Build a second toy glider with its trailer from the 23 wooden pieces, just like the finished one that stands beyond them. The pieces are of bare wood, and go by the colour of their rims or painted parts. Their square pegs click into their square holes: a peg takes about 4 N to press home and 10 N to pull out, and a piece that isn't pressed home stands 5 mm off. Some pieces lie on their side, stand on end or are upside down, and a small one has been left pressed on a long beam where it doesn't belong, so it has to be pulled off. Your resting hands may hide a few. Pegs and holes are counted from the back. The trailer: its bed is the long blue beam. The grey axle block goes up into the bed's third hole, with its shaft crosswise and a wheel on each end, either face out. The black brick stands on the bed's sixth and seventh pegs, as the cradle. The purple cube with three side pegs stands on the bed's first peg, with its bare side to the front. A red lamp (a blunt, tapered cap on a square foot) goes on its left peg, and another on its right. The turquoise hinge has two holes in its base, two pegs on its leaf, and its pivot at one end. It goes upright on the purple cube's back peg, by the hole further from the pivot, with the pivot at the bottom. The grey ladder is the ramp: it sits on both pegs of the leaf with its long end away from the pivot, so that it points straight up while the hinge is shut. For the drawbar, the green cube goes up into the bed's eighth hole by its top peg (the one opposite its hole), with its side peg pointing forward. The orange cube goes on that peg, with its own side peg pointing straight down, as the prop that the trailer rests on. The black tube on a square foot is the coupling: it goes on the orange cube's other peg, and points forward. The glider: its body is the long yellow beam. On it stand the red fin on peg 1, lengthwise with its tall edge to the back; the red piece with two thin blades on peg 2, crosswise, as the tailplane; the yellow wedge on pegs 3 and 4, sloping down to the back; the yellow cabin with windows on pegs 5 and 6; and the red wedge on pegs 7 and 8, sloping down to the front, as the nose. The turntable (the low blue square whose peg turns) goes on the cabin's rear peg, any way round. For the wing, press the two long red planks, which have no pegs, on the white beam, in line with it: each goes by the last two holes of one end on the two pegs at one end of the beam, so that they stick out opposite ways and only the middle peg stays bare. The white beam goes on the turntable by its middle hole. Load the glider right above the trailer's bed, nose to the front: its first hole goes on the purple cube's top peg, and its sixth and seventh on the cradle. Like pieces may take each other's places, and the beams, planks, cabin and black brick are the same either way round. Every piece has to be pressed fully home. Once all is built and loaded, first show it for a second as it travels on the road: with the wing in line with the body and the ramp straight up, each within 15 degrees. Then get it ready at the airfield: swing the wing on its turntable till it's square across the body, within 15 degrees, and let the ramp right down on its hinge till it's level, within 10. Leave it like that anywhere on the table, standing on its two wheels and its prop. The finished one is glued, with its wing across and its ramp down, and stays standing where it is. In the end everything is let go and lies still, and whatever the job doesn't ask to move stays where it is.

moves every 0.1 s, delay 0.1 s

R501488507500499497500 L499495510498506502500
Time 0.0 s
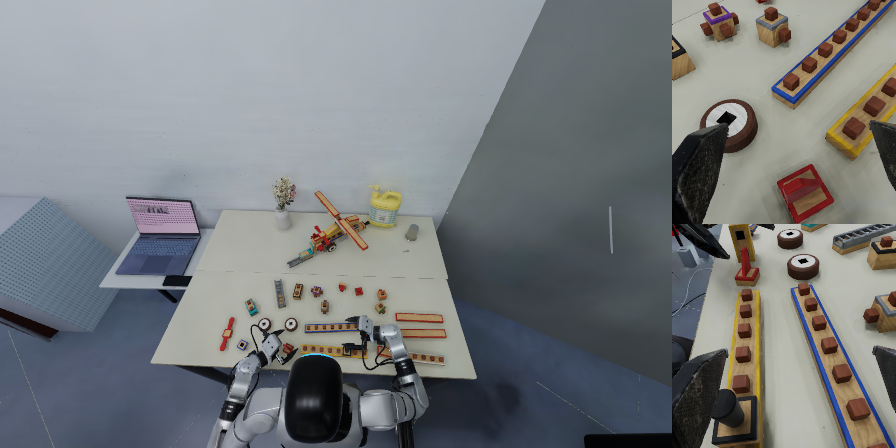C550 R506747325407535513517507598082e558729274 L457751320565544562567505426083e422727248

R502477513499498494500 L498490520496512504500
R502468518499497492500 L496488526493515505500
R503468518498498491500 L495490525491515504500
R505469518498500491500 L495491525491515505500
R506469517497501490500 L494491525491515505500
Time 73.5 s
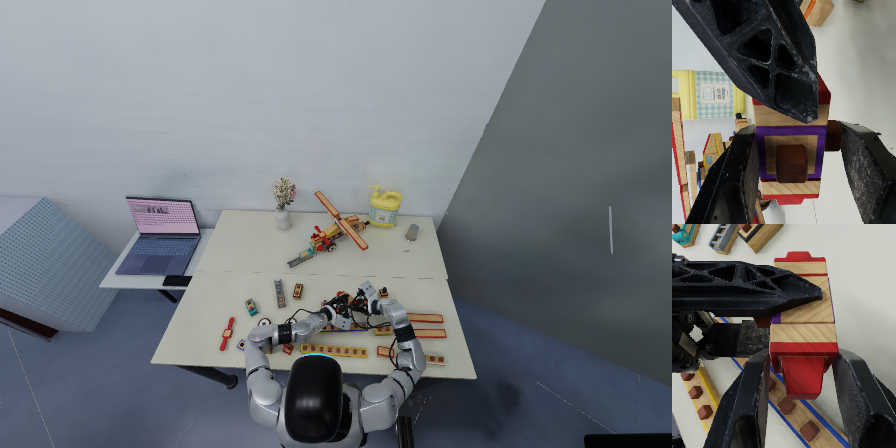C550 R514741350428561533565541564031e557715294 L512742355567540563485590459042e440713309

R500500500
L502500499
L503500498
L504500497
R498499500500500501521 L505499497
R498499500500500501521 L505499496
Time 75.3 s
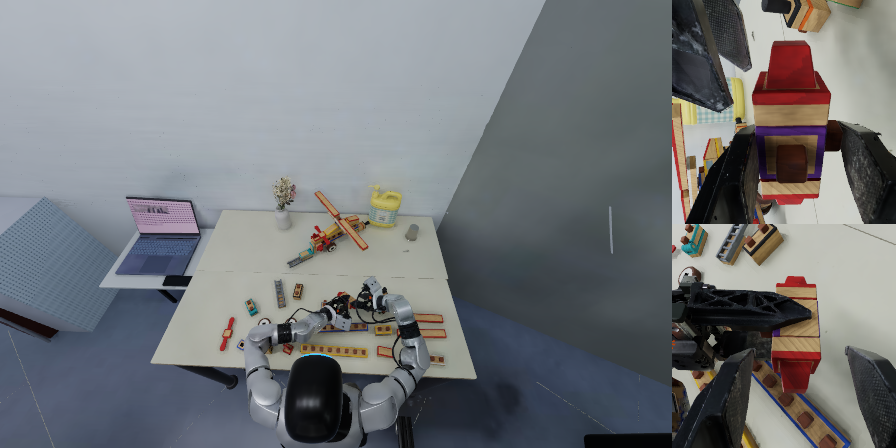C550 R517734351428560534564541565050e558710295 L510742354567544559478589459042e438711309

L483511484492513517490
L482511483492513517490
L482511484492513517490
L480511484491512517490
L480511485491512517490
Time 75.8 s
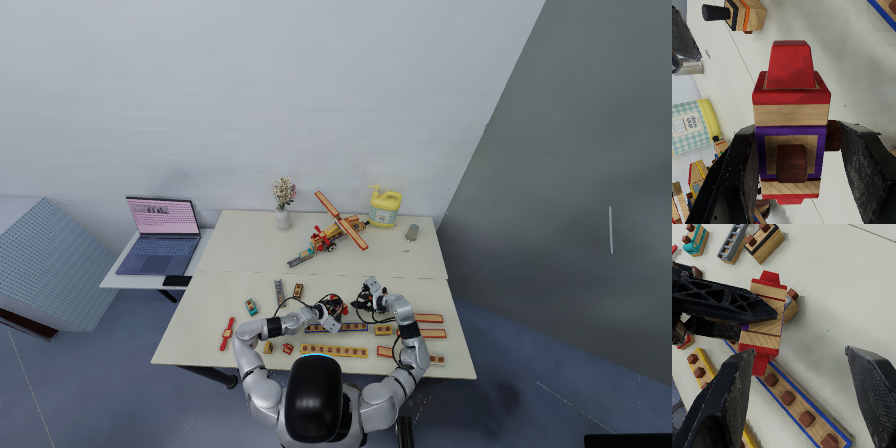C550 R517734350428560534564541564050e558710295 L502744348563565542449576460042e433701308

L478511487492511518490
L478511486492512518490
L477511487492512517490
L476511488492511517490
L476510488492511518490
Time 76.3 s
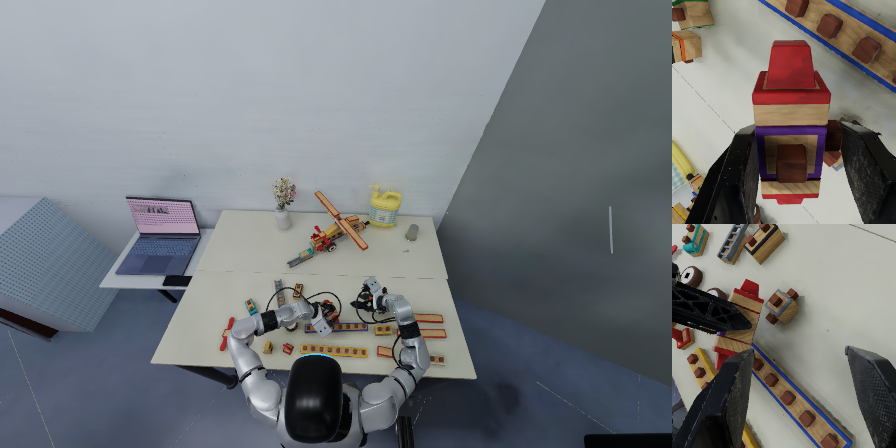C550 R517734350428560534564541564050e558710295 L493747343550583525424556467042e432695308

L475509488493511518490
L475509488493511518490
Re502495500 L476509487492511517490
Re502495500 L475508489493510518490
L476508488493511518490
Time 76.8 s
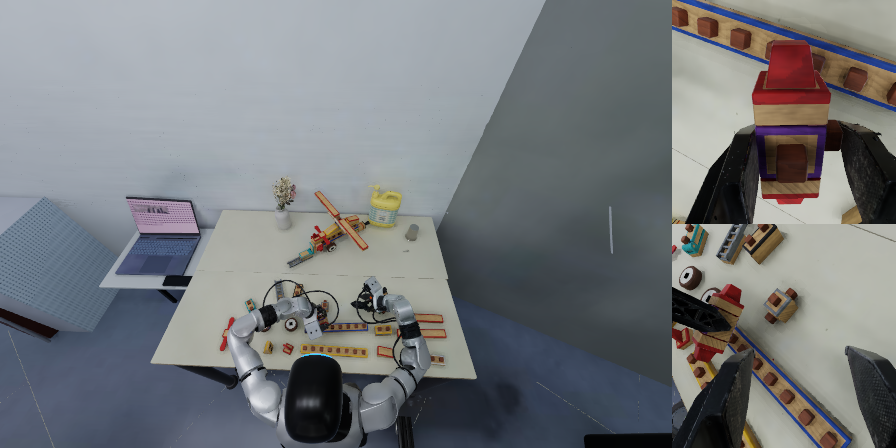C550 R518734350428561534565541564050e559710295 L483750338530595511408532479042e433692309

R496499501 L476508488493511518490
R499498501 L476508488492511517490
L483506492494506512490e504503502
L485505493495505510490e503504502
L487503494496505509490
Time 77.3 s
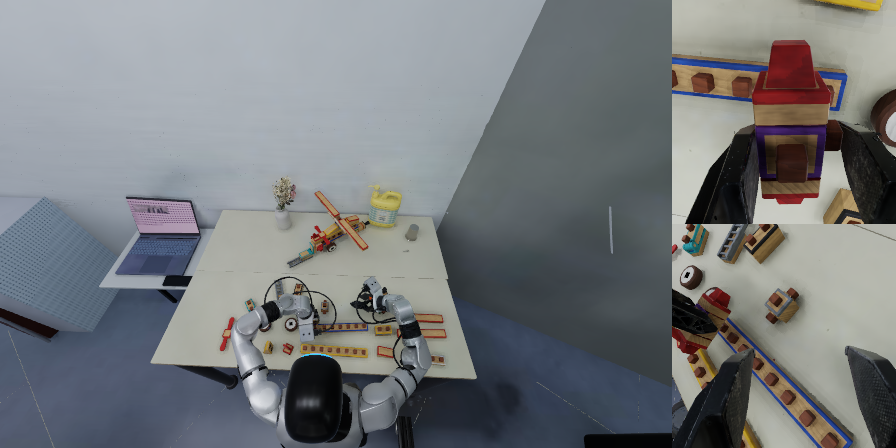C550 R517734350428560534564541564050e559709295 L475752334509600500401509492042e436691310

L487503494496506510490
L489503496497504508490
L493506498498502505490
L495508500
L497509500
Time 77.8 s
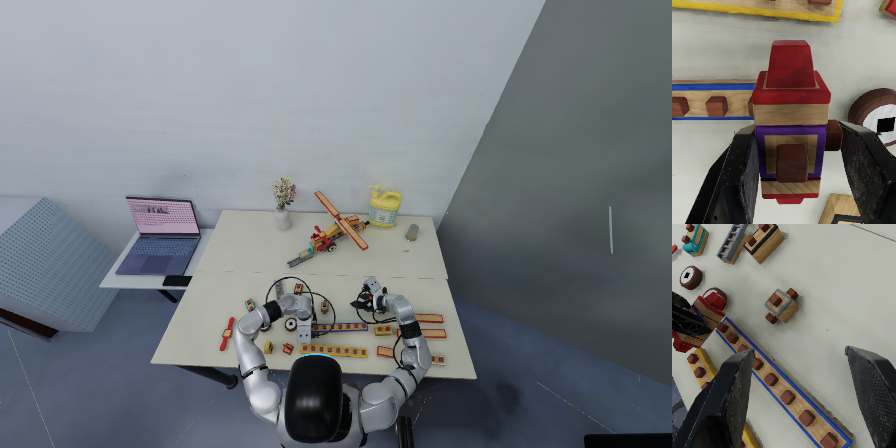C550 R518734350428560534565541564050e559709295 L472753333501600498400501498042e437692311

L497511500
L498510500
L498507500
L497504500
L498503499
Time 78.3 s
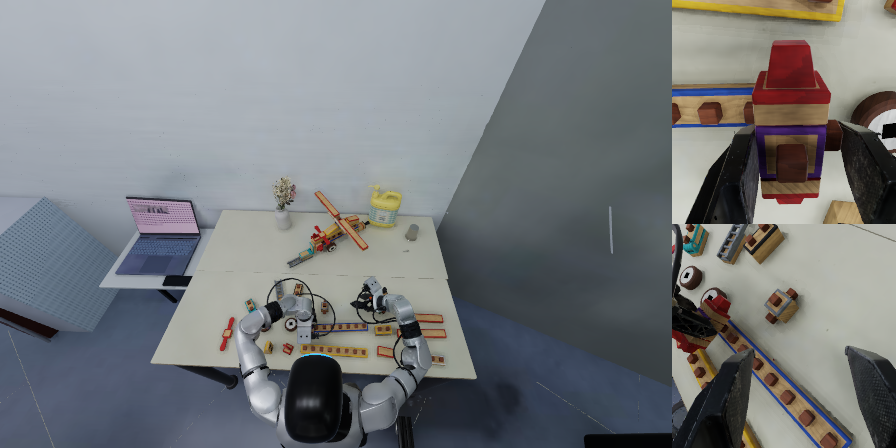C550 R518734350428560534565541564050e559709295 L472756333501600498400501498042e437693311

L498503499
L498503499
L498503499
L498502500
hold
hold
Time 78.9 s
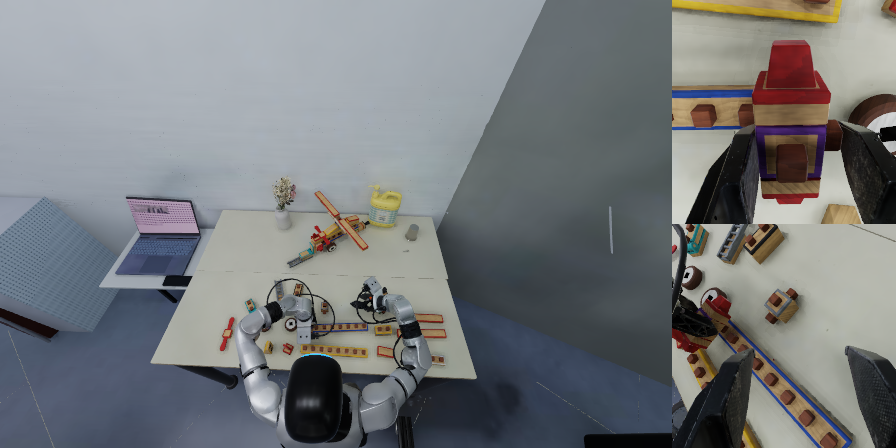C550 R518734350428560534565541564050e559709295 L471757333500600498400500497042e437693311

hold
hold
L498501502
L496502504502500500490
L497502503
L498503502
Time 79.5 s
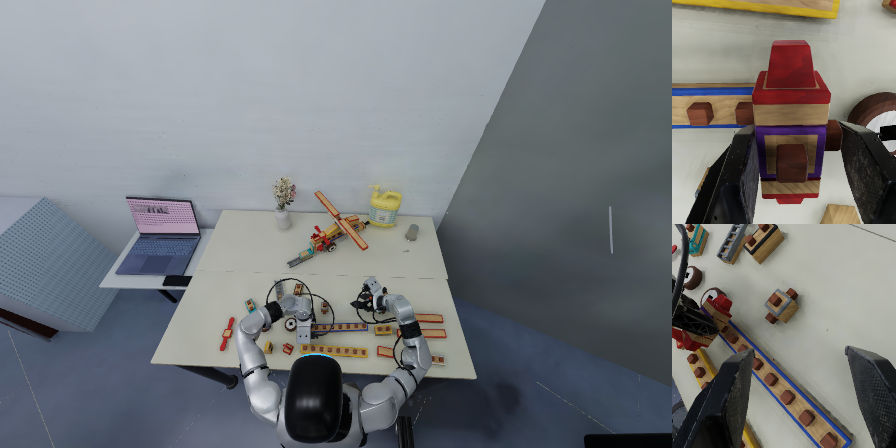C550 R518734350428560534565541564050e559709295 L471757334500600499400500497042e437694311

L499504501
L498504500
L499503500
L499502500
hold
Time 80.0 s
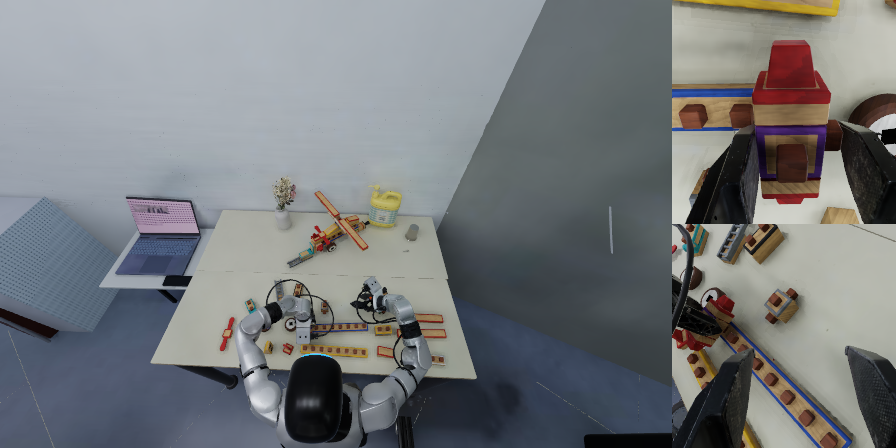C550 R518734350428560534565541564050e559709295 L471759334500600499400500497042e437694311

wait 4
L499500501
L499501501
L499502500
L499502500
L500502500
L500503500
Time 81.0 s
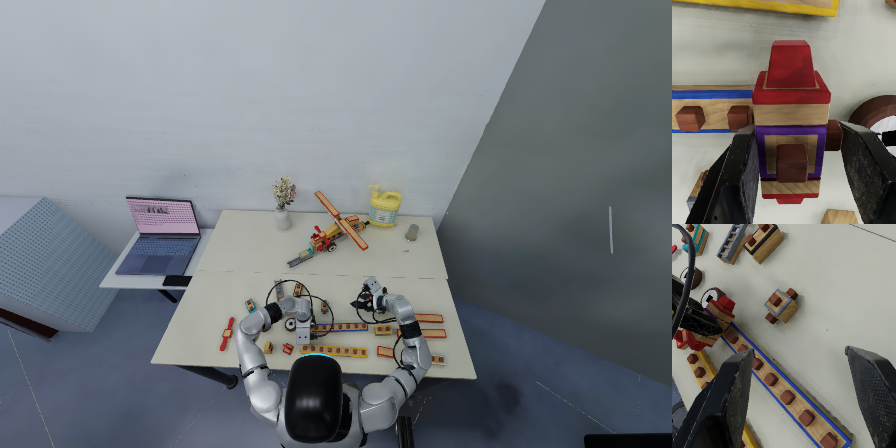C550 R518734350428560534565541564050e559709295 L471759334500600499400500497042e437694311

L500504500
L500505500
L500504500
L500504500499501501490
L499505499
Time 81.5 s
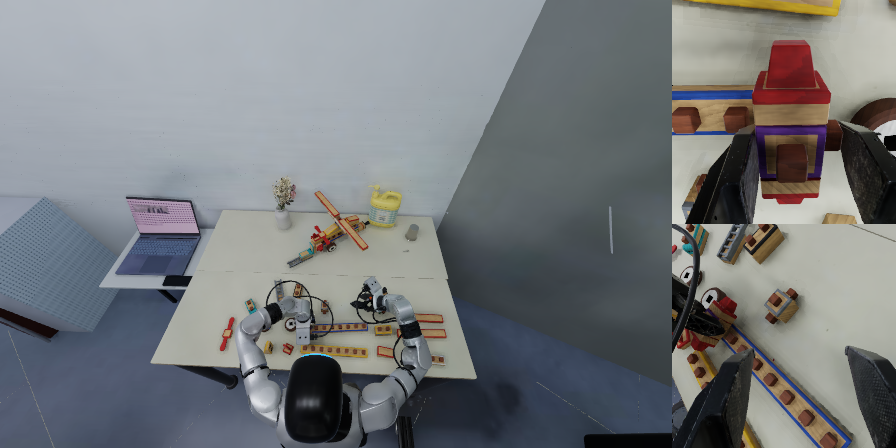C550 R518734350428560534565541564050e559709295 L470761334500600499400500497042e437695311

L499506498
L499507498
L498508497498500501490
L498508496
L498508496
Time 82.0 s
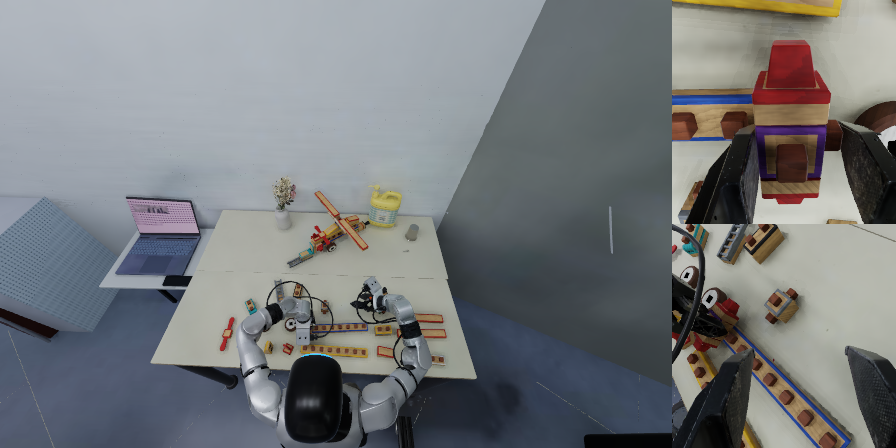C550 R518734350428560534565541564050e559709295 L470762334500600498400500498042e437696311

L500500500500500500490
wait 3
L500501500500500500514
L500501500500500500507
L500501500500500500506
hold
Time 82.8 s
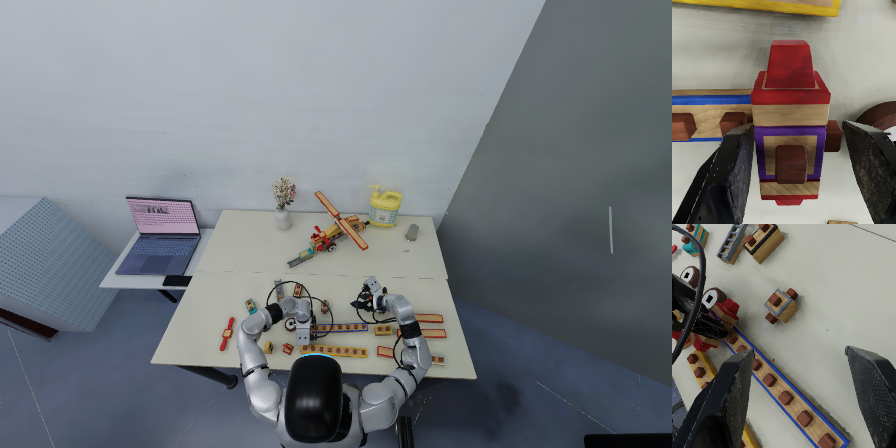C550 R518734350428560534565541564050e560709294 L470762334500600498400500498050e437695311

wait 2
R508507491502494496500 L500492500
R516513481504489493500 L500485500
R522519475506486490500 L500471499
R520520473506485490500 L503462498
R512512483504489493500 L503471498
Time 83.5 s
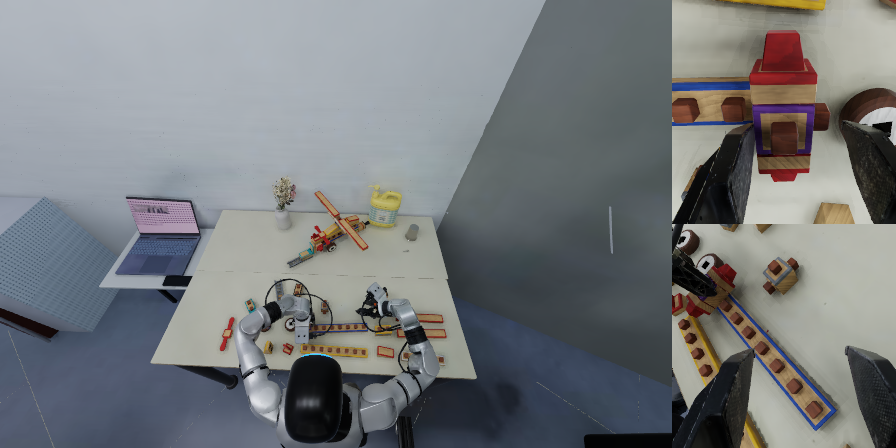C550 R524738343429565527558533574050e564707289 L469754335499600500400499497050e437693311

R513512483504489493500 L504486497
R517516479504488492500 L502496498
R523520474506486490500 L502497500
R522519474506485490500 L502497500
R521518475507484490500 L502497500
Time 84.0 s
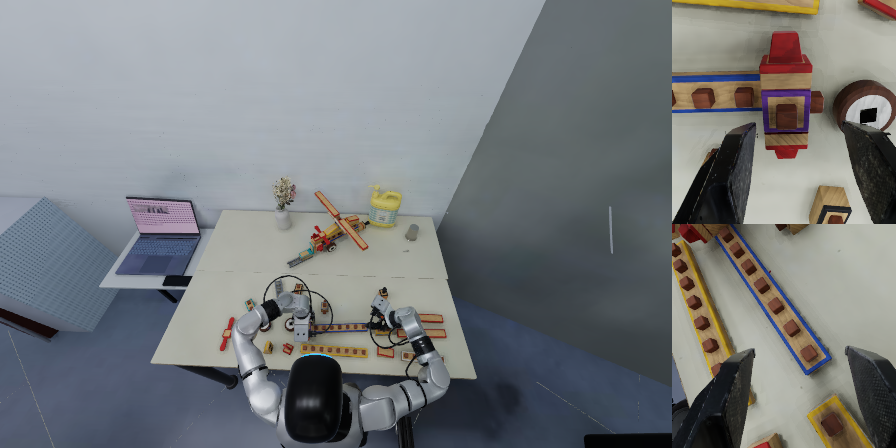C550 R531745333433572518547522585050e568705280 L470752334499600499400499498050e436690310

R522518475507484490500 L501497500
R523518474507484490500
R523518474506484490500
R515510485505489493500
R513509487505490494500
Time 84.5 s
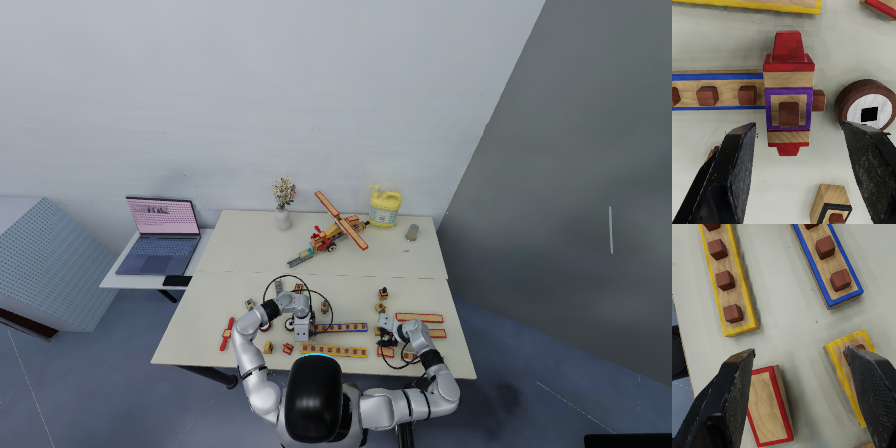C550 R539752321441580510529510595050e571703272 L470751334500600499400500498050e436690310

R514510486504491494500
R517512483504491493500
R511507491503494495500
R510506493502496496500
R510507493502496496500
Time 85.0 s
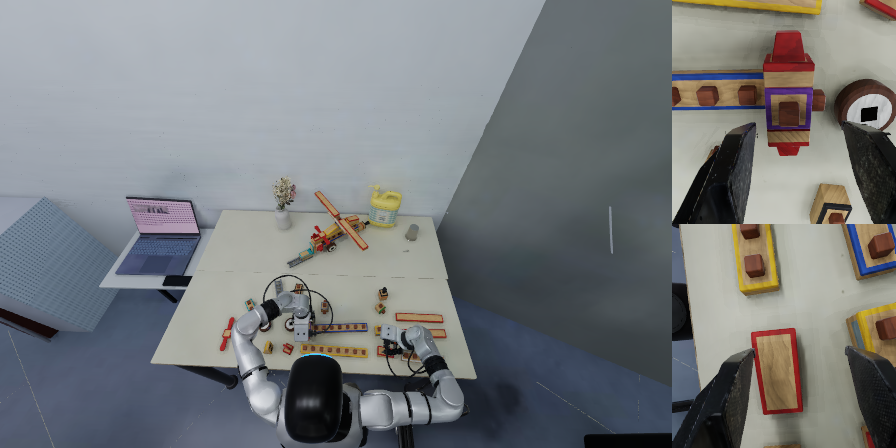C550 R543755316445583507519505598050e572701269 L470751334500600499400500498050e436690310

R511508491502496496500
R510507492502497496500
R509506493501497496500
R509506493501497496500
R509506493501497496500
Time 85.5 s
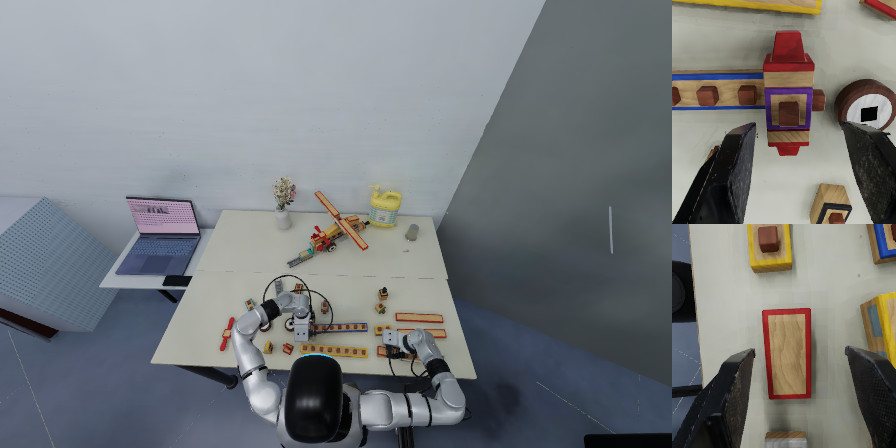C550 R545758313448585505513501599050e572700267 L470751334500600499400500498050e436690310

R509506493500498497500
R507504495
R505503497
R505503497
R505503497
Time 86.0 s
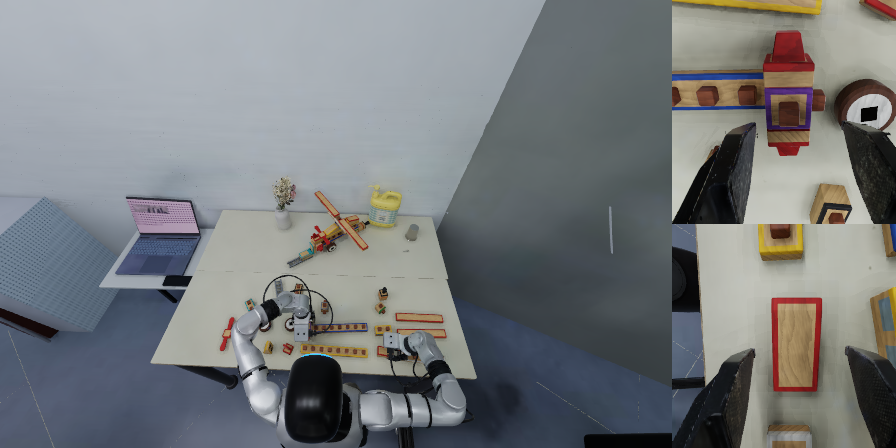C550 R547758312449586505510500599050e572699267 L470751334500600499400500498050e436690310

R504502498
R503502498
R502501499
R502501499
hold
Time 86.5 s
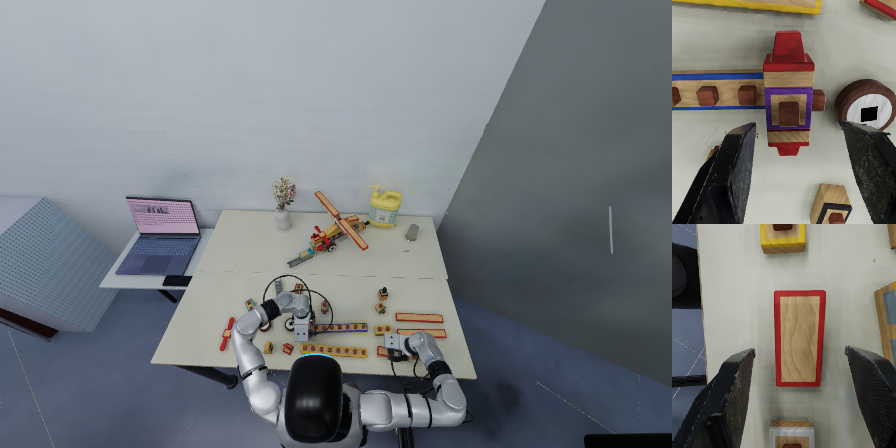C550 R548759312450586505511501599050e572700267 L470751334500600499400500498050e436690310

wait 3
R498507500
R497512501
R496515500
R498510500
R498508500
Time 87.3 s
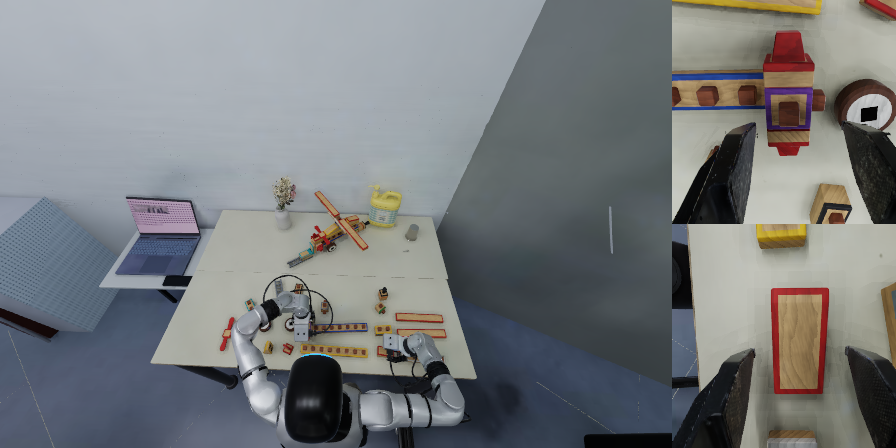C550 R547763312450587505511501599050e572703267 L470751334500600499400500498050e436690310

R496508500
R495509500
R496509500
R497506500
R497506500
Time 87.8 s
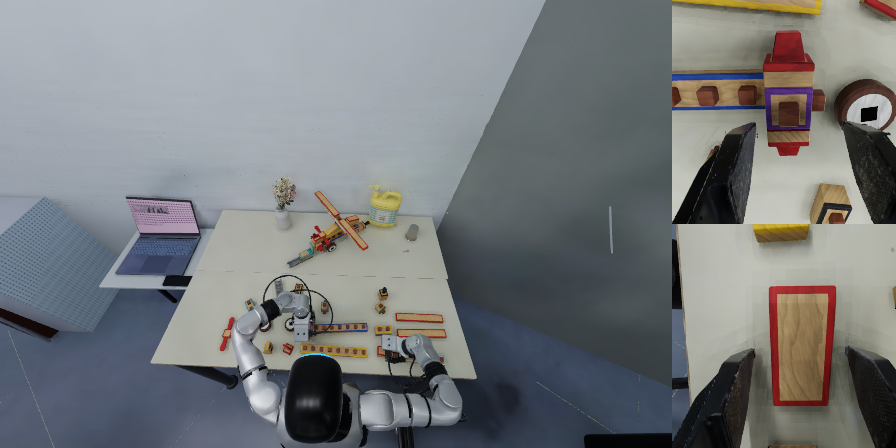C550 R547766312451587505511501599050e571705267 L470751334500600499400500498050e436690310

R496505500
R496504500
R497502500
R497501500500500500460
R497501501500500500460
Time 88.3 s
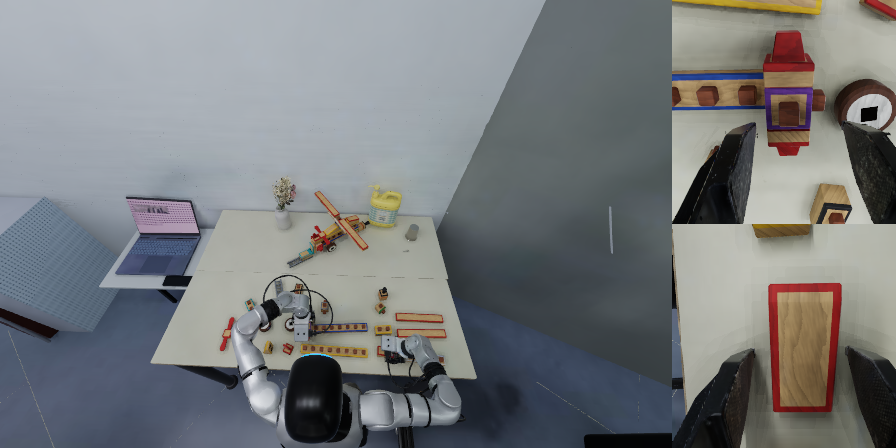C550 R546767312451587505512501599037e571706267 L470751334500600499400500498050e436690310

R496501500500499500463
R497500500500499501469
R497500499500499501470
R498500499500500501470
hold
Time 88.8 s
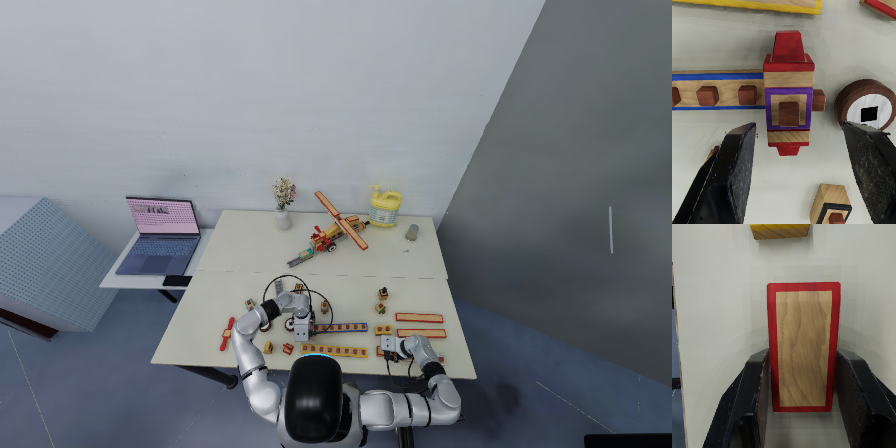C550 R546767312451587505511501599031e571705267 L470751334500600499400500498050e436690310

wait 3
R500495500
R500488500
R500478501
R499470502
R486476501
R473484501501499501490
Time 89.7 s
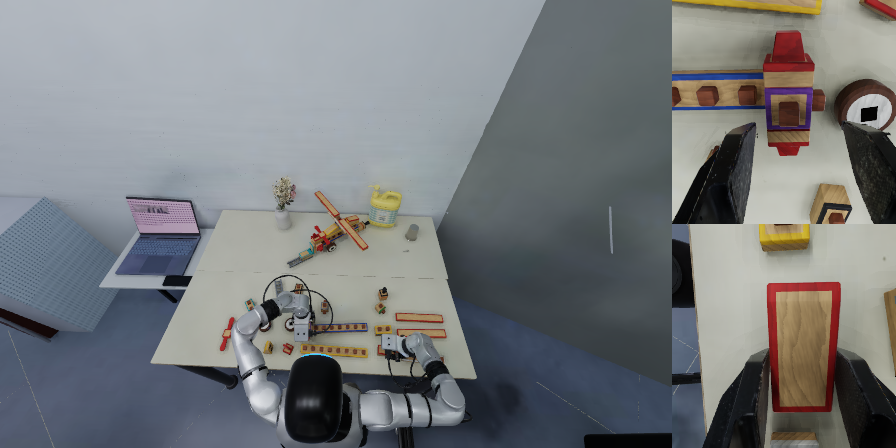C550 R545760311452588504510501599031e572701267 L470751334500600499400500498050e436690310

R465491501
R465492500
R465494497499500500490
R467495496498499499490
R478497497
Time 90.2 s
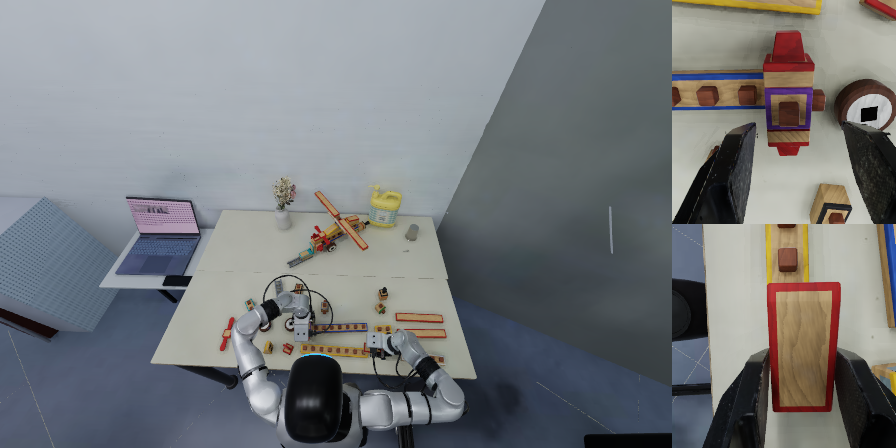C550 R530756312451587505508499600031e572701270 L470751334500600499400500498050e436690310

R483498497
R486498498
R483497498
R486498498
R490499498
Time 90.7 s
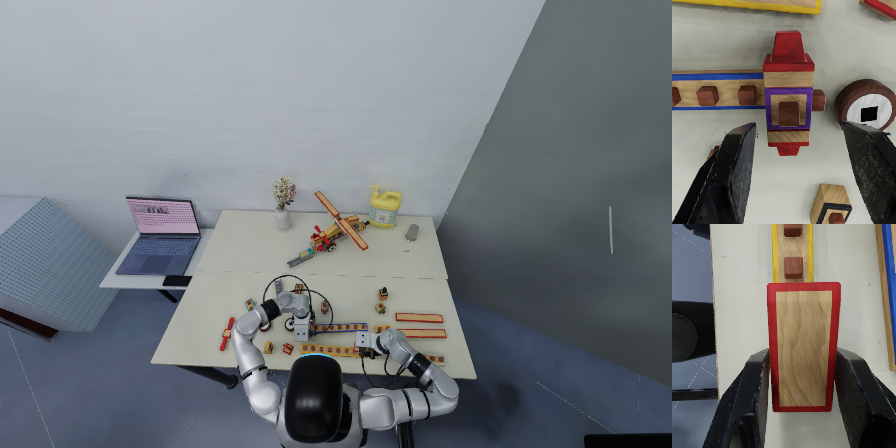C550 R523755312452588503508500600031e571704274 L470751334500600499400500498050e436690310

R495502499
R498505500
R499507501
R500508502
R500508502
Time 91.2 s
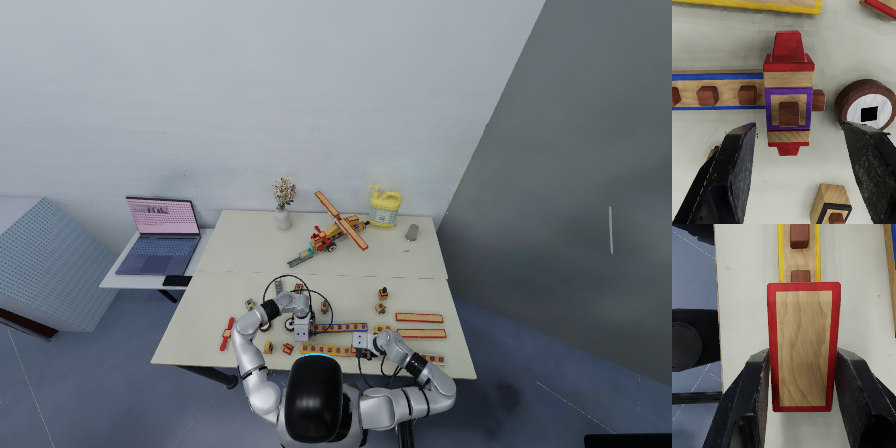C550 R521757311451587502508502600031e570706275 L470751334500600499400500498050e436690310

R500505502
R500502502
hold
hold
hold
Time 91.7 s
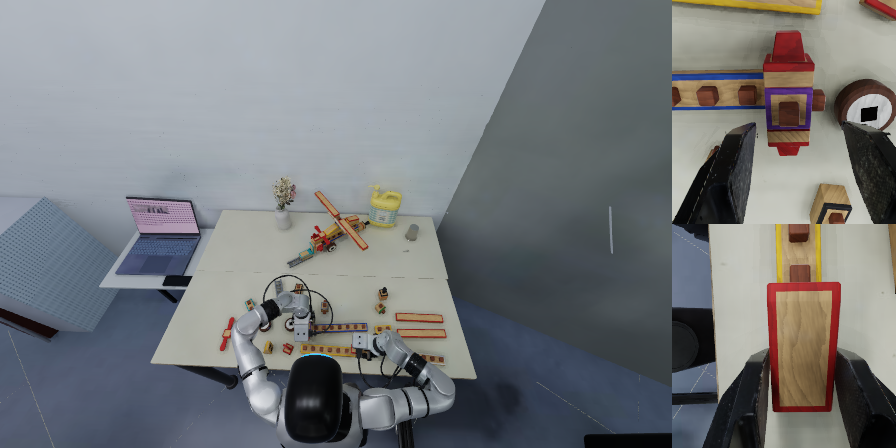C550 R521758311452587502508502600031e570707275 L470751334500600499400500498050e436690310

R500502502501499500490
R500505502
R500505502
R501504501
R501503500
R501502499
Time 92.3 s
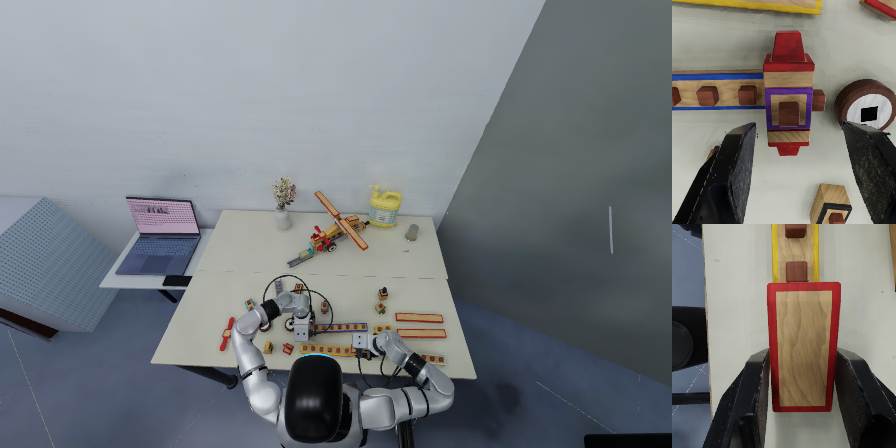C550 R521760312452587503508501600031e570707275 L470751334500600499400500498050e436690310

hold
hold
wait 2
R500501500
R500502500
R500503500
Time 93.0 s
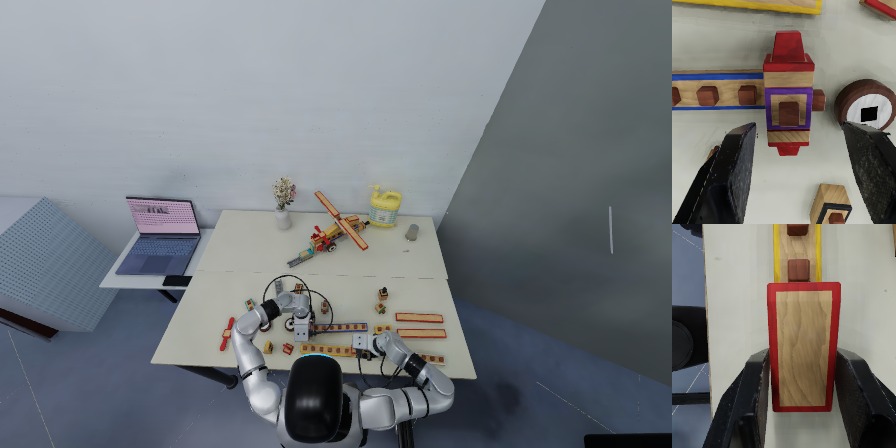C550 R522760312452588503508501600031e570708275 L470751334500600499400500498050e436690310

R500503500
R500504500
R500504500
R500503500
R499503500
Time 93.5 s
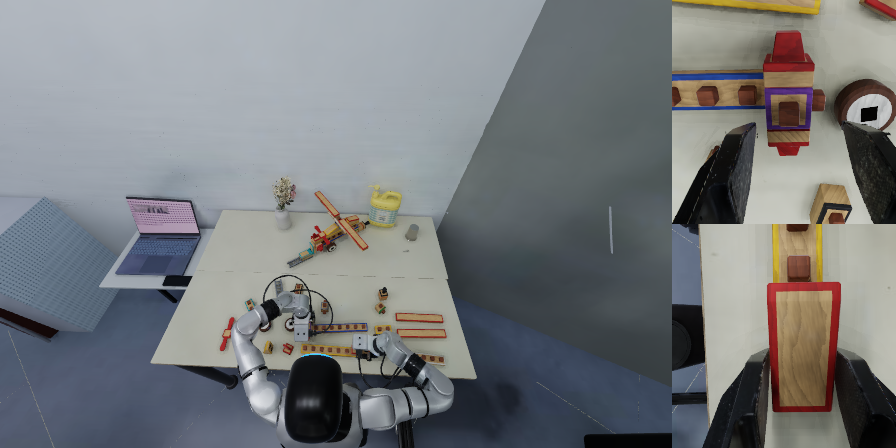C550 R522762312452588503508501600031e570708275 L470751334500600499400500498050e436690310

R501505499
R502506497499501499490
R502506497
R503507497498501498490
R503509496497501498490
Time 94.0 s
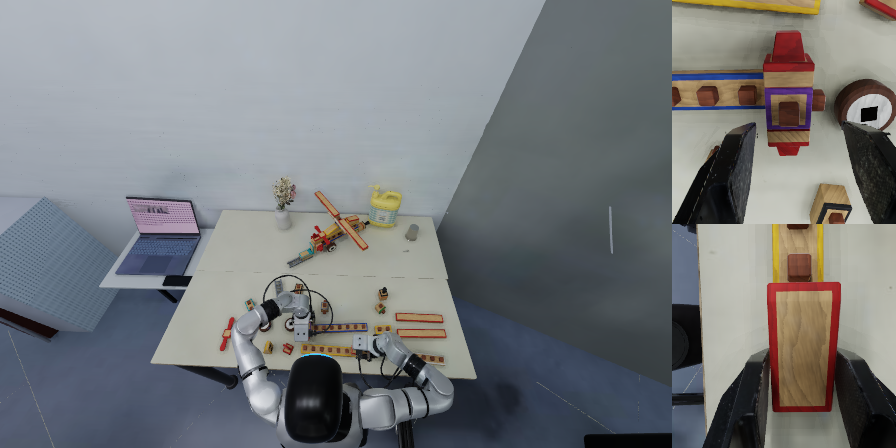C550 R522762312452587503507500600031e569709274 L470751334500600499400500498050e436690310

R504510495497502498490
R505510495496502498490
R505509494496502498490
R505511494496502498490
R500500500500500500490
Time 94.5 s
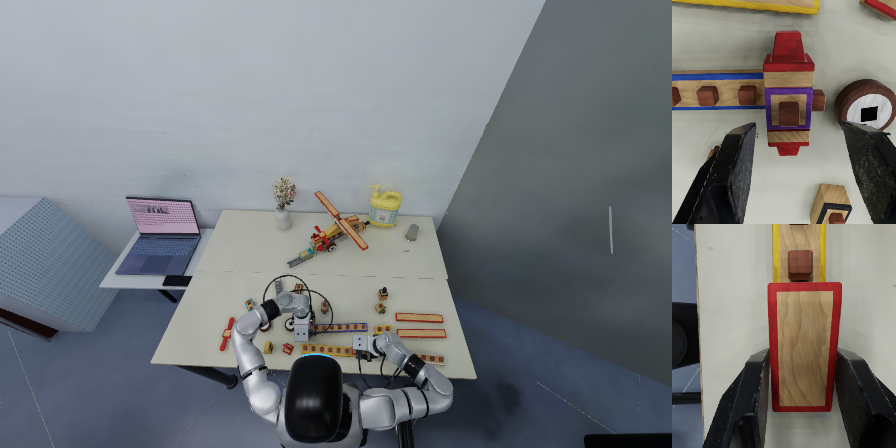C550 R522763312452588503507500600031e569709274 L470751334500600499400500498050e436690310

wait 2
R501502499
R501496499
R501490499
R501479499
R499471500
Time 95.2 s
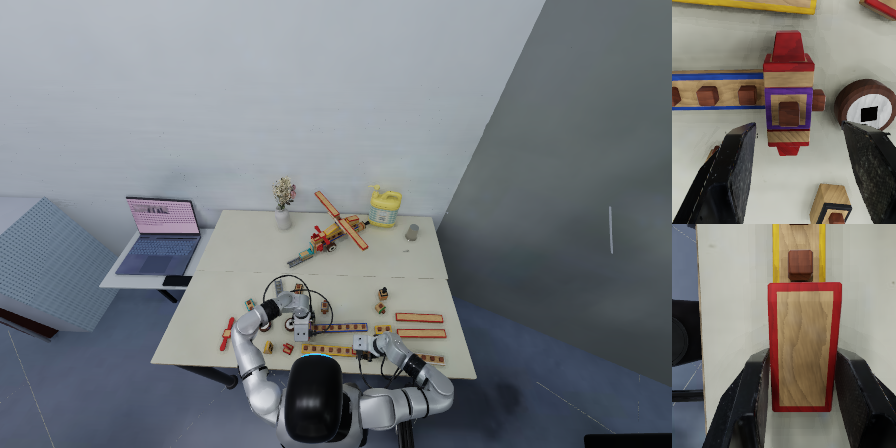C550 R523761312454589503508501600031e570707274 L470751334500600499400500498050e436690310

R504478498500499502490
R509489495500498502490
R512497496500497502490
R505496500501498502490
R501501501
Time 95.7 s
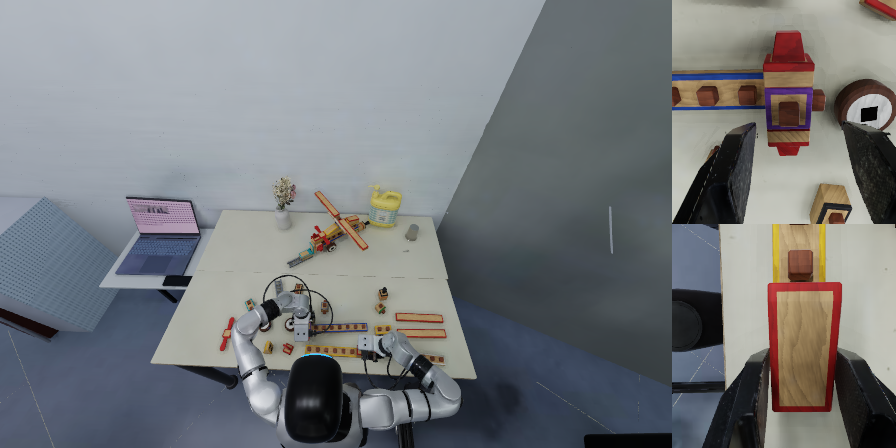C550 R527756310453588502505501600031e571702272 L470751334500600499400500498050e436690310

R500504501
R500507501
R500508501
R499509500
R499509500
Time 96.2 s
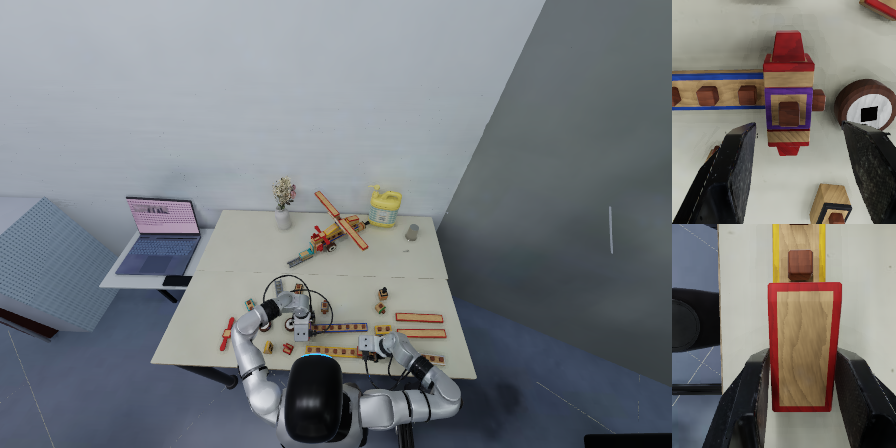C550 R527759310452588502505501600031e571703271 L470751334500600499400500498050e436690310

R499506500
R500503500
hold
hold
hold
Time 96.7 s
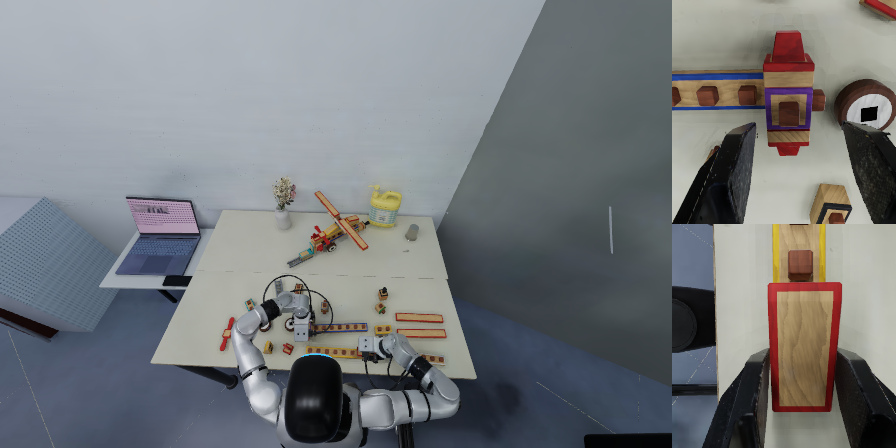C550 R527760310452588502505501600031e571705271 L470751334500600499400500498050e436690310

hold
R498503500
R498506500
R499505501
R500504501
R500504501
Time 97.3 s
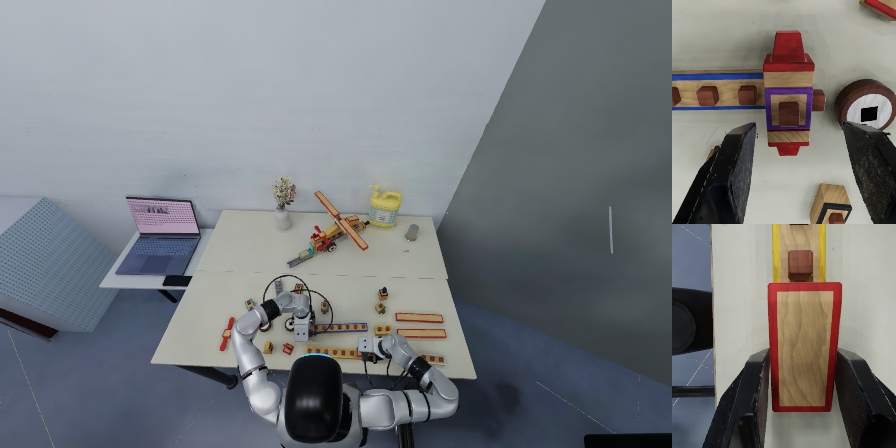C550 R526762310452588501506502600031e571706271 L470751334500600499400500498050e436690310

R499504501
R500504501
R500502500
hold
hold
